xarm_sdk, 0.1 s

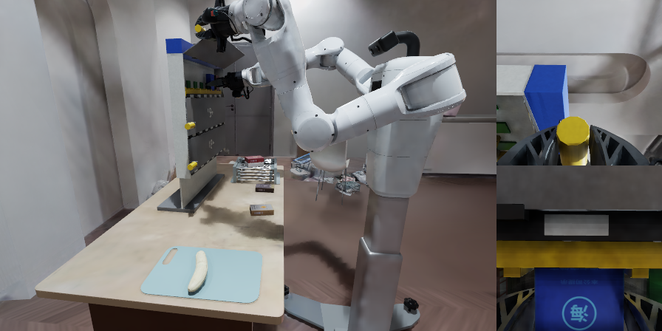R 707 -296 498, 99 1 -17, -1 100 0, 55. L 610 90 636, 87 -50 -1, 1 0 100, 20. Camera 317 903 447, 17 -95 -27, -98 -17 0
right.set_servo_cartesian([707.5, -296.4, 497.7, 178.9, 80.2, 179.5])
right.set_gripper_position(527)
left.set_servo_cartesian([609.7, 90.3, 636.2, 90.3, 0.0, 60.1])
left.set_gripper_position(192)

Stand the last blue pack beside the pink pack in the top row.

right.set_servo_cartesian([707.6, -296.9, 497.4, 179.0, 80.1, 179.6])
right.set_gripper_position(476)
left.set_servo_cartesian([609.6, 90.3, 636.0, 90.3, 0.1, 60.1])
left.set_gripper_position(151)
